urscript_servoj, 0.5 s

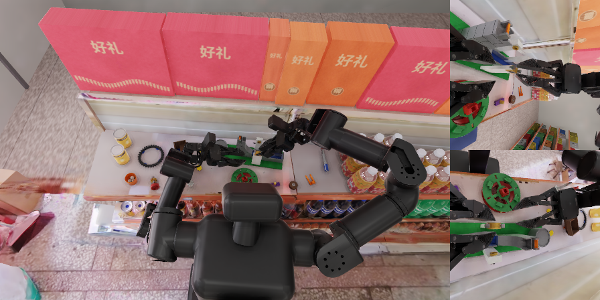R joints -127 -53 120 -114 -74 35 39, 436 -81 119, 5 56 -82, 100 -8 0, 21. L joints -14 20 -9 -128 3 48 -72, 415 5 89, 16 -92 -34, -98 -17 0, 32. Camera -167 46 1088, 53 3 -85, 8 -100 1
servoj([-2.2212, -0.9218, 2.0994, -1.9813, -1.2961, 0.6040, 0.6838]) # right
rq_move(203) # right
servoj([-0.2387, 0.3531, -0.1598, -2.2270, 0.0609, 0.8462, -1.2535]) # left
rq_move(176) # left

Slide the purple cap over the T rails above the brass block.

servoj([-2.2747, -0.9700, 2.0960, -1.9988, -1.2859, 0.6275, 0.7439]) # right
rq_move(195) # right
rq_move(178) # left
